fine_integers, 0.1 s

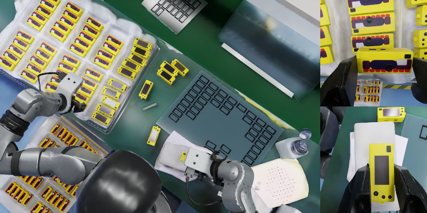R 166 -83 110, -16 56 -81, 96 27 0, 25. L 102 311 60, 29 -1 -96, 8 -100 3, 60. Camera 117 -8 937, 14 11 -98, 59 -81 0
16622,-8290,10988,-15756,-20707,-5014,2463,10179,31095,5983,30864,1254,4630,5987

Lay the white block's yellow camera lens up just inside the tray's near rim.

16258,-7913,10499,-15486,-20875,-4947,1014,9595,31706,5901,31021,1652,4351,4528
